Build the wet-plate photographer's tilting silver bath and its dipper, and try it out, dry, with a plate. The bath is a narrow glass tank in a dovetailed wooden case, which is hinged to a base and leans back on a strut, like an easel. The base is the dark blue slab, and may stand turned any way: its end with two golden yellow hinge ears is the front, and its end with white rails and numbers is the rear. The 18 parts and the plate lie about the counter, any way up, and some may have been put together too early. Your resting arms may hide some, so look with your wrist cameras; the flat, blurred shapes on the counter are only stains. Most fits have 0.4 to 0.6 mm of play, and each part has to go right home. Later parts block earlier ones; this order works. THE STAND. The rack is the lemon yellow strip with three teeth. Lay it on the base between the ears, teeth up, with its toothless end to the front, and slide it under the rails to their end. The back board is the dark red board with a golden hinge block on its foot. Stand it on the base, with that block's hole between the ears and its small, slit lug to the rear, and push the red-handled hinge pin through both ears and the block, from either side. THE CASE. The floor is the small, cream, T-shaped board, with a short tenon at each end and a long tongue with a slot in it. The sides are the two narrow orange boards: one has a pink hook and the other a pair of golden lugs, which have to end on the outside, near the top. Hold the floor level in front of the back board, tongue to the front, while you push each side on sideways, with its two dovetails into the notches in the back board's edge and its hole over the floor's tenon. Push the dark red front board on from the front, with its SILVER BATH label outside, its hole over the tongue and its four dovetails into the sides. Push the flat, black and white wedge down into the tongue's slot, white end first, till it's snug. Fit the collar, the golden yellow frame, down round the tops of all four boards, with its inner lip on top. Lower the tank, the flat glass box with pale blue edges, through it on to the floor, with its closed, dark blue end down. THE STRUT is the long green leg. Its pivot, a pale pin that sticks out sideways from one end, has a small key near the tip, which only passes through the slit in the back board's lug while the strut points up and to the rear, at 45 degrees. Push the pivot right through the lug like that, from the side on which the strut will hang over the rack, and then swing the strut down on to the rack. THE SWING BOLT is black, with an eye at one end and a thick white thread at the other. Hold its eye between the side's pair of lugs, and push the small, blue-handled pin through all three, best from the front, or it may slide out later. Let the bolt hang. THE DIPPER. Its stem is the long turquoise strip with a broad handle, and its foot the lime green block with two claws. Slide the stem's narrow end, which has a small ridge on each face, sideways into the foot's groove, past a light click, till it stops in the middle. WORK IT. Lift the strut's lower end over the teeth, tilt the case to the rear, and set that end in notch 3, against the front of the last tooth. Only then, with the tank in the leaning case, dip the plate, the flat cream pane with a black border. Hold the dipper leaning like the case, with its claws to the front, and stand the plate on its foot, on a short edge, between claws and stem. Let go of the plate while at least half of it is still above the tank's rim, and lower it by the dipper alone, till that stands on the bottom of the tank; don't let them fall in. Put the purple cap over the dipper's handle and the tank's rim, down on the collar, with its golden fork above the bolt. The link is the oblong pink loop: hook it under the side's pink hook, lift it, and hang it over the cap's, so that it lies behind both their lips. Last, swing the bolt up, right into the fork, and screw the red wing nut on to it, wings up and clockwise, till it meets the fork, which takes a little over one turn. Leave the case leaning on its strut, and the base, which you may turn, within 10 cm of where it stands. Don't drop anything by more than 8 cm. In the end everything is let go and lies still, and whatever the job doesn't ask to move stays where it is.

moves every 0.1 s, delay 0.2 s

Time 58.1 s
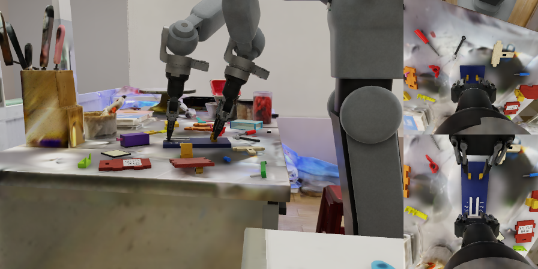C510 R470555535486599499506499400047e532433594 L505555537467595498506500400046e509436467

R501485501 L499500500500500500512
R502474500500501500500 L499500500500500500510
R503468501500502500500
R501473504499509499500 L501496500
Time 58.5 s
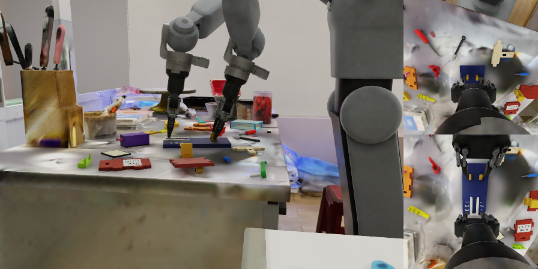C510 R471548536487599499505500400047e533430595 L505555537467595498506500400057e509435467

R499481508499516499500e504499511 L502493500
R498486511499518499482e504505511 L504483500
R499489511498518498482 L506475500
R499491512499517498487 L505471491503500500500
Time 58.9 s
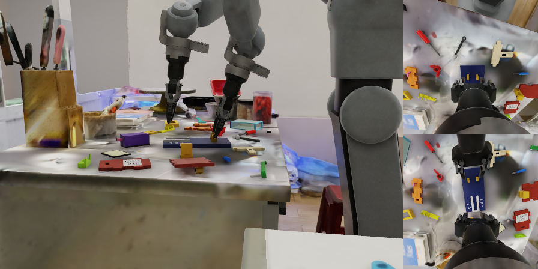C510 R471541539488599501486499401043e534427598 L506552537468595498506500400057e509433465

R497491514500516499500 L504472480505500500500
R496492511500512499500 L504480479504500500500
R496493511500511499500 L502483480505500499500
R496493513500512500500e503504508 L497483474507500499500
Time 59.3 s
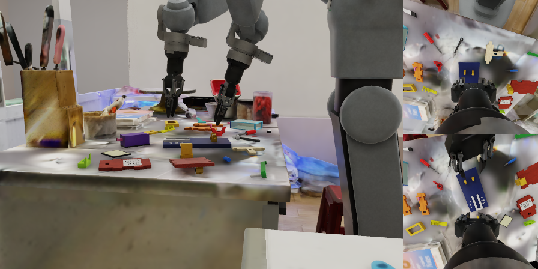C510 R471538544491600502463499407030e536428602 L507541531468595503507506400057e510426451

R496493514500512500500e504504509 L493482469507500499500
R497495513499512499500 L491487469507500498500
R497496514499513499500 L484491471509500498500
R496496516500513499500 L481493471509499498500
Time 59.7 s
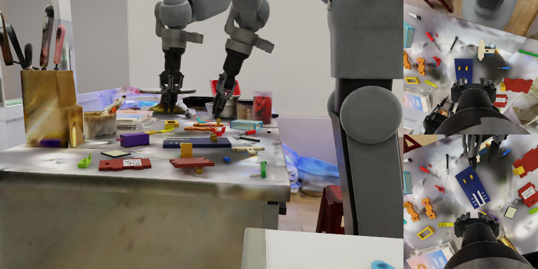C510 R470536549492600504449499414030e536428604 L503535521469594512507515401057e514424433

R497496516500513499500 L477498476509499498500
R497497515500513499500 L472502481509499498500
R497497516500513499500 L468504481509498498500
R496498516500513500500 L466508489509498498500
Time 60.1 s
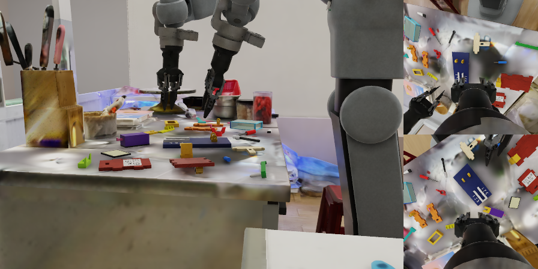C510 R469534556494600505434500425030e537428606 L494534512473593526508529405057e523425413

R496498517501513500500e501494501 L465512495509498497500
R497499517501512499500e501493500 L464514497509499497500
R495498518501512500500 L465514503509498498500
R495498517501513500500 L467515511508498498500
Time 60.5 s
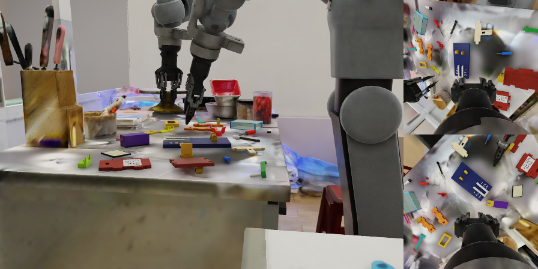C510 R468534562496600506421501439030e538428607 L481538510477589539510542410057e527429407

R496499519501513499500 L470516516508499497500
R496500519501513499500 L472515519507499498500
R497502518501513500500 L476515522507499498500e483503525
R497502518500513500500e501495500 L480513527507499497500e482501529
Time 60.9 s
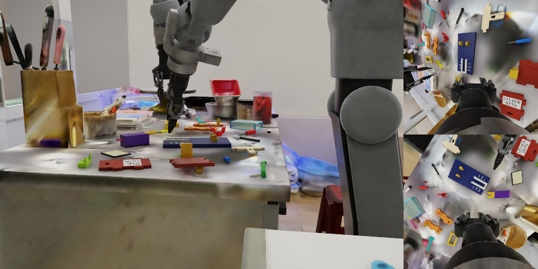C510 R466533569498600508411502454030e538427607 L470544517479585549513552415057e524433411

R497503521501515499500e500496499 L486508512503499499500
R493501527503518500500 L493504501
R494503523502519500500 L499502498
R496506523501518500500 L500501498e497489506
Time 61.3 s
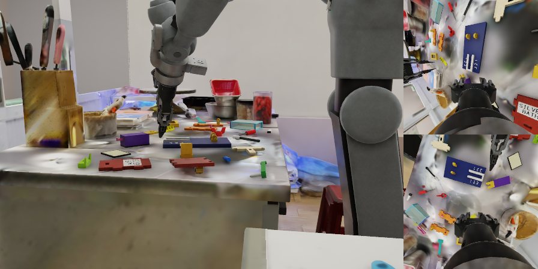C510 R464534579500599510402503479030e539428608 L465547524481582554515557419057e519434418

R497508523502518500500 Le496487507
R497508523502519500500e498502496
R498509520502519500500e497502494
R496508520503518500500
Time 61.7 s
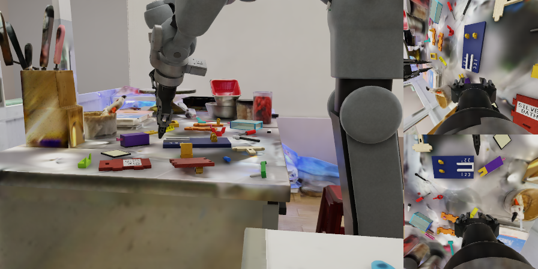C510 R464536586503599511400503502030e538430608 L465548524481582554515557419057e519432419

R497505511502511500500
R499507508501509500500 Le497490507
R499507507501511500500 Le497489508
R499508508501511500500e497500493
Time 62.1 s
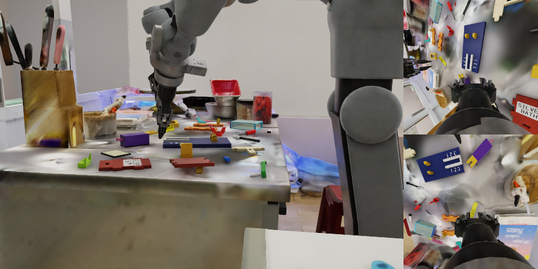C510 R462539592505599513402502522030e537431606 L465548524481582554515557419057e518431420

R499505504501507501500e497496492
R498503507503505501500
R498502504502505500500
R499504502501506500500
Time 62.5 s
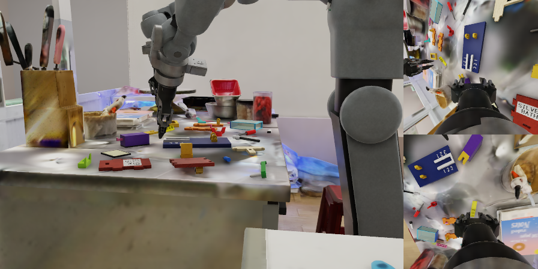C510 R462541595506599515406501534030e537432605 L465548524481582554515557419057e518429421

R500505502500506500500
R500505503500505500500 Le498493506
R499504503501505501500e497497494 Le498493506
R499503501501504501500e497495492
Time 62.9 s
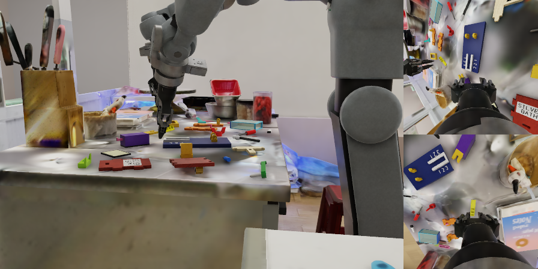C510 R462543597507599515409501541030e536432603 L465548524481582554515557419057e518429421

R499500502
hold
hold
hold
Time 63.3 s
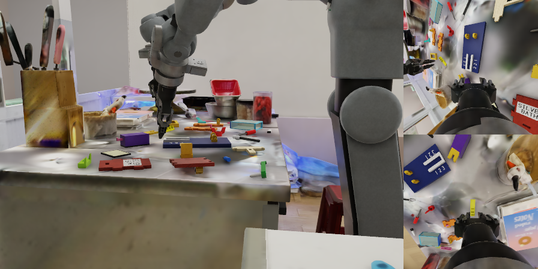C510 R462544597507599515411500545030e535432602 L465548524481582554515557419057e517428422

hold
hold
hold
hold
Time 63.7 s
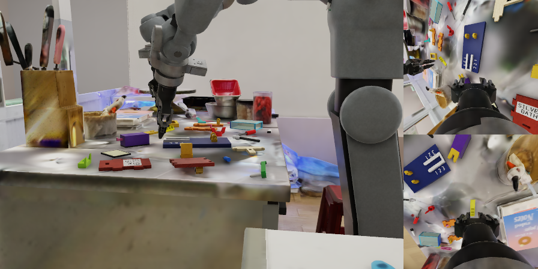C510 R462544597507599516411500545030e535432602 L465548524481582554515557419057e517427422

hold
R502509502
R503518503
R505517501
R505516501
R503514502
R505515501e497505494
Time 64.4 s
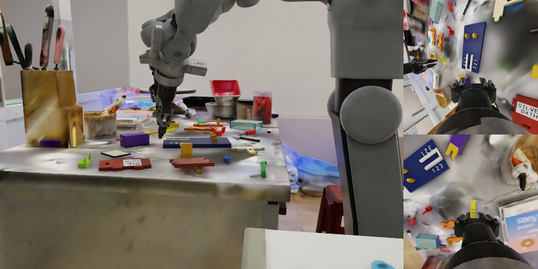C510 R462549598507598516410499545030e535435602 L465548524481582554515557419057e517427423

R504510501e497501493
R501506504
R499505502
R501507501
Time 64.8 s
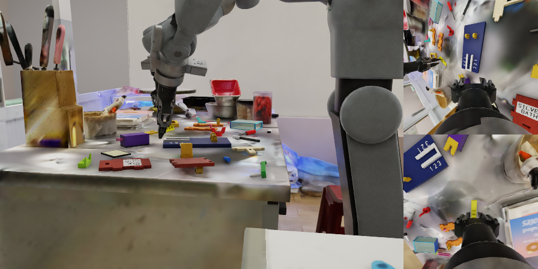C510 R463553598507599516411499545030e535436601 L465548524481582554515557419057e517427423

R503509500
R502507500
R502506500e497502493
R502506500e497501493
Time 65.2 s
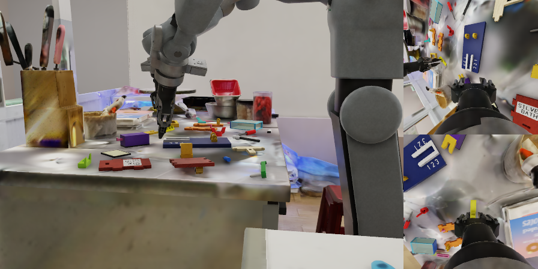C510 R464555598507599515411499545030e534437600 L465548524481582554515557419057e517427423

R501505503
R500503501500500499470
R501502500500500499470
R502503499500500499481
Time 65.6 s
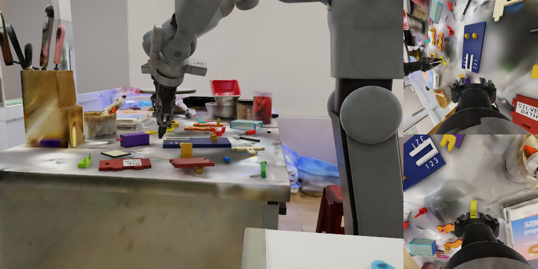C510 R463556599507598516411500545017e534437599 L465548524481582554515557419057e517427423

R502503500500500499486
R502503500500500499486
R502503500500499500486
R502503500
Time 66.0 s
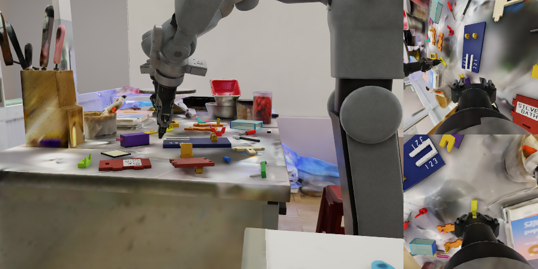C510 R463556599508598516411500545015e534437598 L465548524481582554515557419057e517427423

R502502499
R502502499
R503502500
R503502500
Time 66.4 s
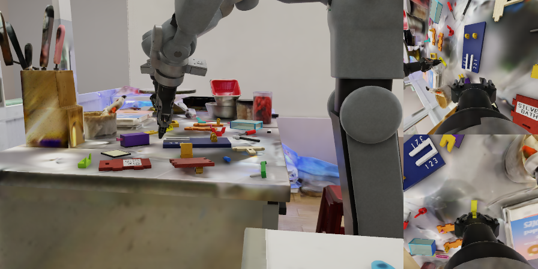C510 R463556599507598516410499545015e534437598 L465548524481582554515557419057e517427423

R503502499
R502502499
R502502499
R502494500
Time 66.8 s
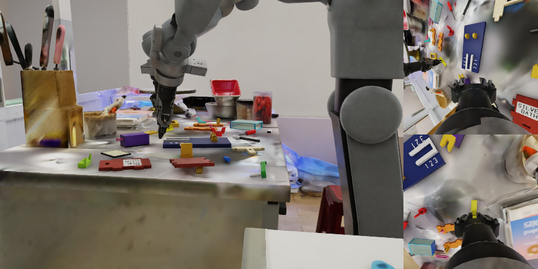C510 R463556599507598516410499544015e534436599 L465548524481582554515557419057e517427423

R502486500
R500473500
R497462501
R500468497499491500490
R503478494498484500490
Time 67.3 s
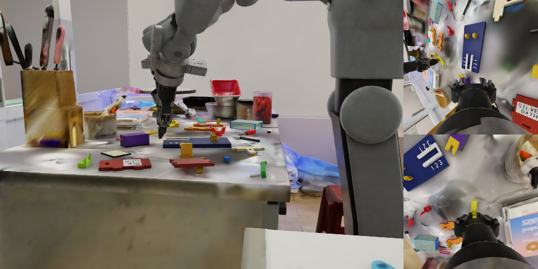C510 R464547598508599515409500542015e535430601 L465548524481582554515557419057e517427423

R508486489497482499490
R508486488497481500490
R508486486498481500490
R510486484498482500490
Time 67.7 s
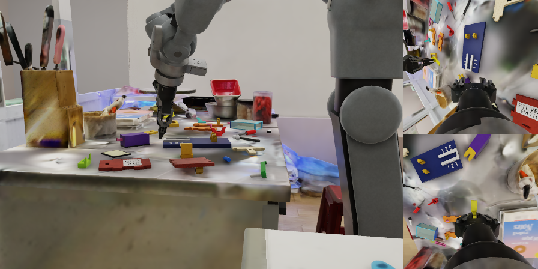C510 R466542594505599513402502520015e537422603 L465548524481582554515557419057e517427423

R511488481498482500490
R512489481498481500490
R512490479498481501490
R513491478499481501490
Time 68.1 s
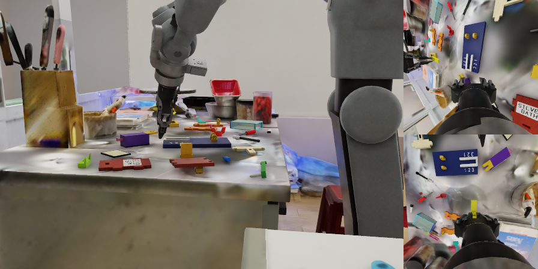C510 R472537586501599511401503489015e540415605 L465548524481582554515557419057e517427423

R514492476499481500490e506492507
R515493475499481500490e506494508
R516494473498482501490
R515495473498481501490
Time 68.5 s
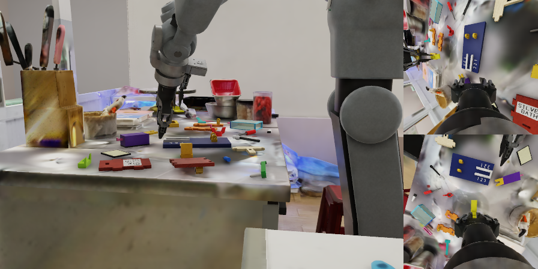C510 R476535578498599510406502466015e542411607 L465548524481582554515557419057e517427423

R515495474499481501490
R514496474499481501490
R515497472499480501490e501498501
R515498473500481501490e501501502
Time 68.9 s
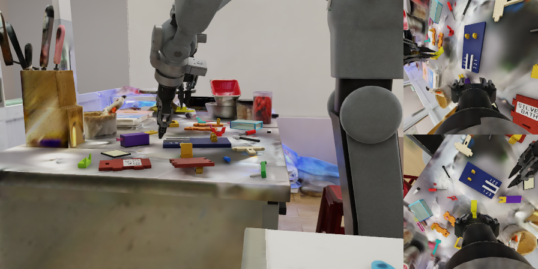C510 R483535567495600507419500442015e543408607 L465548524481582554515557419057e517427423

R516501473500482501490
R516503474500481501490
R515503474500480501490
R513502476500481502490e498504499
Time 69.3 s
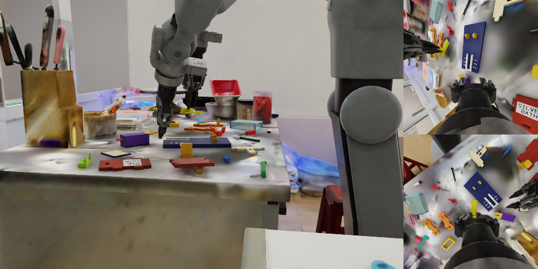C510 R489536557491599505438499422015e543408607 L465548524481582554515557419057e517427423

R512504478500481502490e498507501
R515507478500482501490
R512508479501482501490
R512508480501481501490
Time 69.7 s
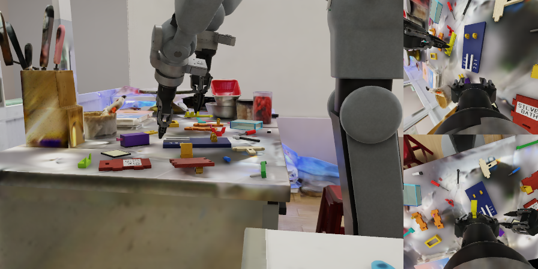C510 R494538547487599503465498406015e541409605 L465548524481582554515557419057e517427423

R510510484501481502490e496513501
R509511486502481502490e496517504
R509512486501482501490
R506512488501482502490
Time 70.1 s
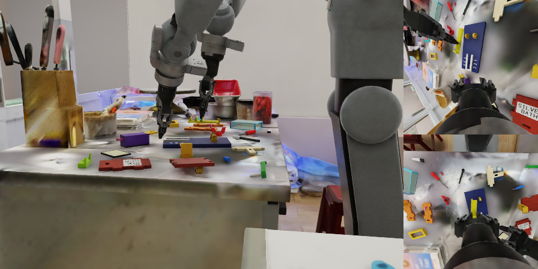C510 R497542540484599501492499400015e540412603 L465548524481582554515557419057e517427423

R503514494501489501490
R502515499501497500490e497521506
R498512501e499523509
R499506499
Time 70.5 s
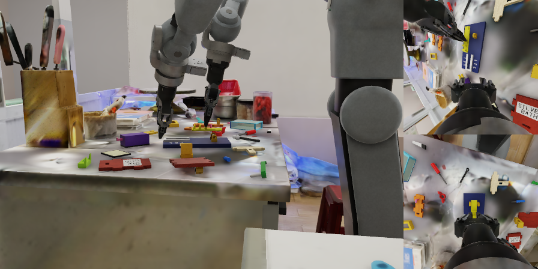C510 R499547538482598500506501400015e538417603 L465548524481582554515557419057e517427423

R497504500
R496504501
R496505501e501515507
R496505501e501516508
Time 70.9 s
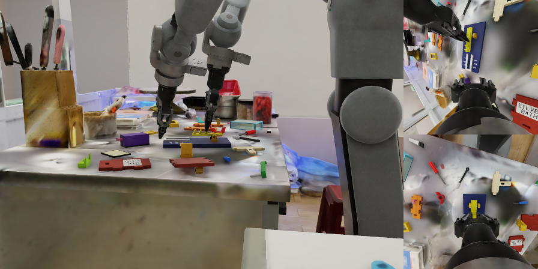C510 R499549538482598500505501400015e538422605 L465548524481582554515557419057e517427423

R498505500
R497504500
R496503500
R496502500e501507503
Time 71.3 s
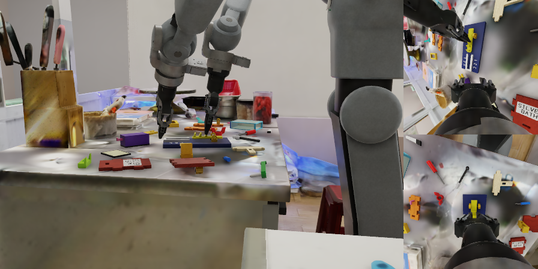C510 R499552538483598500505501400015e538426606 L465548524481582554515557419057e517427423

R497500500e501506504
R498499501
R497499501
R497499501
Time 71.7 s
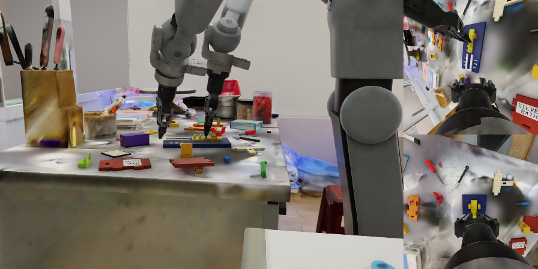C510 R499552538482598500505501400015e538428607 L465548524481582554515557419057e517427423

R497499501
R498499500
hold
hold
hold
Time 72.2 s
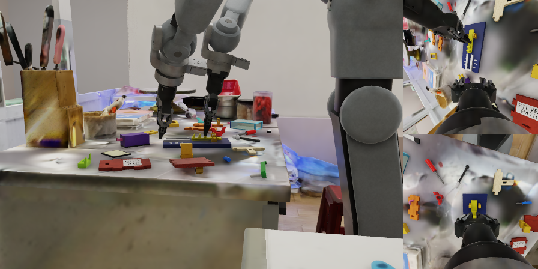C510 R498552538482598500505501400015e538428607 L465548524481582554515557419057e517427423

R498501499499500500507
R496502498
R496502498
R497502498
R498501498
R497500498
